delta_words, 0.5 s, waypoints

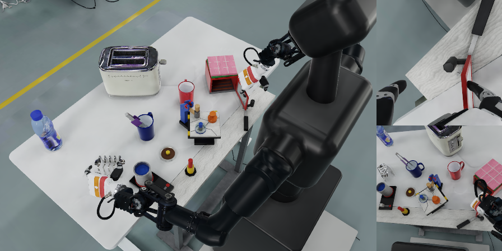R 283 1032 932, 34 94 4, -93 34 -11, 79, tips -15 82 203, -18 182 213, -23 117 143, -43 121 142, -62 127 142. L -302 1010 556, -3 42 91, -100 0 -3, 88, tips -1 93 182, 5 204 188, 14 135 130, 34 139 128, 53 146 127. Camera 1135, 0 81 59, 100 0 0

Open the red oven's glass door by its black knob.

R right 15 down 1 away 2 tipaway 0 open 7t500500500i500500500 L right 0 tipaway 0 open 6t500501500i500499500
